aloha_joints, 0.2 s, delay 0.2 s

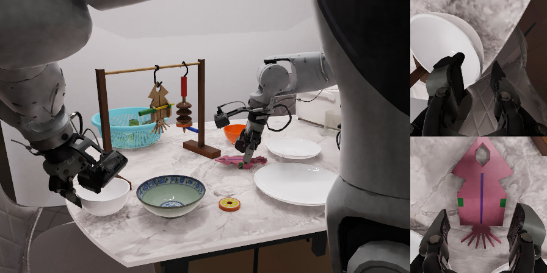R joints -41 -52 26 -89 -39 -4 66, 427 -139 31, 18 22 -96, 77 -64 0, 78. L joints 25 -32 -8 -74 155 -20 51, 440 339 65, 11 -33 -94, -32 88 -35, 29. Camera -193 560 407, 71 -63 -32, -66 -75 0
[0.431, -0.553, -0.144, -1.297, 2.700, -0.349, 0.898, 0.24, -0.712, -0.904, 0.457, -1.556, -0.678, -0.066, 1.156, 0.64]

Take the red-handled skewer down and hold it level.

[0.396, -0.491, -0.157, -1.358, 2.699, -0.372, 0.940, 0.25, -0.728, -0.820, 0.500, -1.716, -0.674, 0.023, 1.147, 0.42]
